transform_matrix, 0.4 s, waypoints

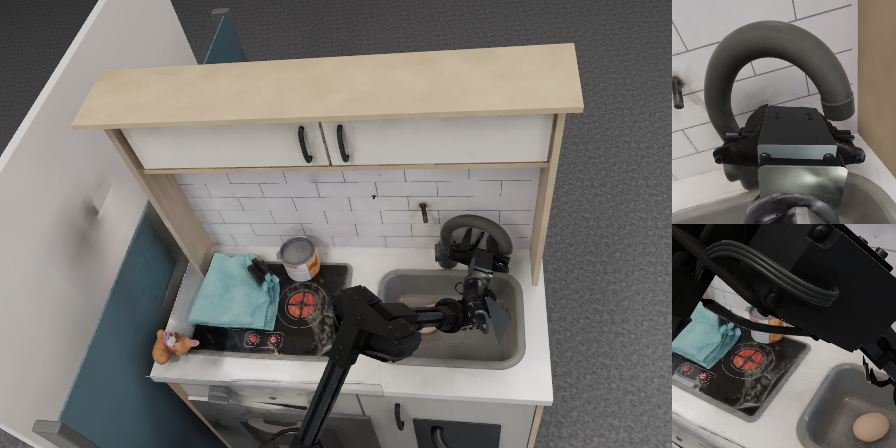R 420 -239 134, 99 -8 -14, -12 -97 -23, 30. Camera -189 -227 984, 59 22 -78, 13 -98 -17
matrix: 0.117 -0.116 0.986 0.420 -0.248 -0.965 -0.084 -0.239 0.962 -0.234 -0.141 0.134; gripper: 0.030

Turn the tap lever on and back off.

matrix: 0.124 -0.122 0.985 0.439 -0.259 -0.962 -0.087 -0.241 0.958 -0.244 -0.151 0.128; gripper: 0.029
